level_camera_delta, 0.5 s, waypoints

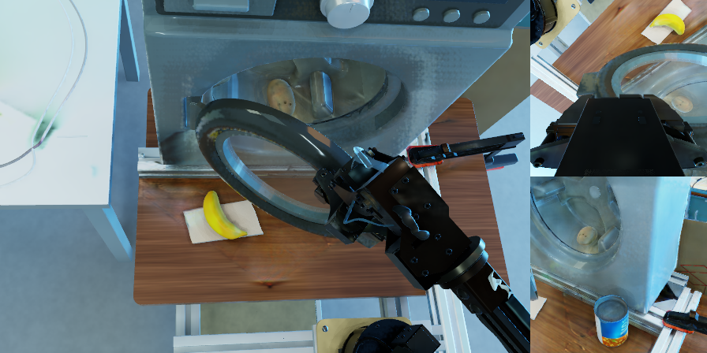R 159 513 159, 10 98 18, -79 -3 61, 47. Camera 817, 12 93 35, 99 -13 0

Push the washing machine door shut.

R537500561507471499501
